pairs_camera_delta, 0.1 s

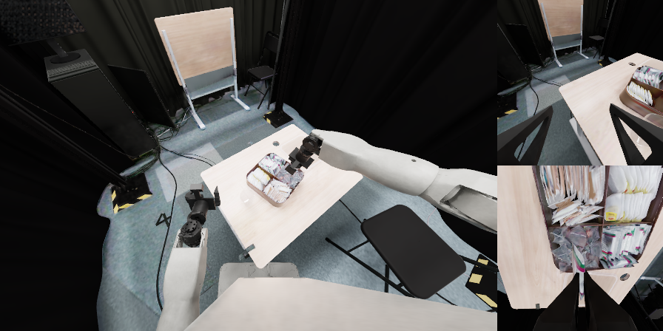R 237 7 754, -8 49 87, -73 -62 29, 6. L -188 106 659, -1 -56 83, 100 -3 -1, 89. Base. Camera 771, -1 -57 -82

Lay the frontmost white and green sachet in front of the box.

R: position x=+19 y=+11 z=-12 rotation rx=+2.0 ry=-0.9 rz=+1.3 grip=-6 | base forward=+0 left=+0 turn_left=+0.0
